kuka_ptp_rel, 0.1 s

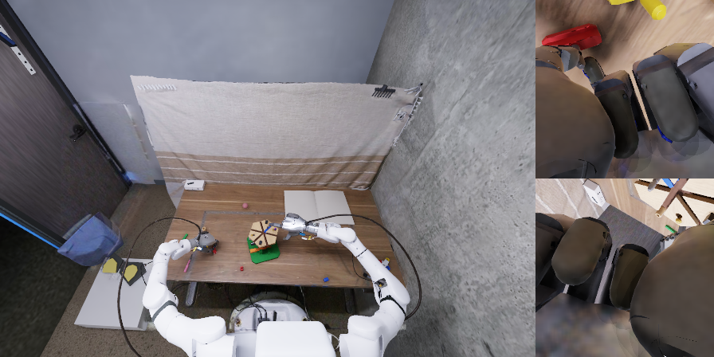R joints -17 -56 -41 -103 -38 39 3, 528 -11 270, 14 51 -85, -54 -68 -49, 92, tips -25 -114 238, -28 -219 239, 4 -138 136, 28 -137 128, 36 -151 114. L joints 14 60 53 -54 55 -52 10, 539 381 30, 1 0 -100, 89 -45 1, 5, tips -48 160 216, -47 172 217, -24 140 124, -1 144 121, 16 150 113. Camera -42 73 1317, 67 -2 -74, -2 -100 1

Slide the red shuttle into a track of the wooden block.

R: GRIP(94.0)
L: PTP_REL {A1 0.25, A2 1.09, A3 -0.39, A4 -1.85, A5 -1.83, A6 -0.07, A7 -1.94}
L: GRIP(0.0)
